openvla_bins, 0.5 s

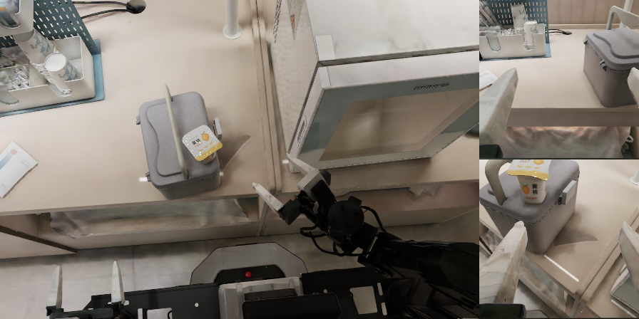R 69 26 822, -67 -58 46, 72 -65 24, 78. L -283 207 759, -8 -95 30, 100 -8 4, 98. Camera 1018, 0 -32 -95

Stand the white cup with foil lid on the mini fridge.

97 128 134 135 129 133 204 128 128 128 128 128 128 255
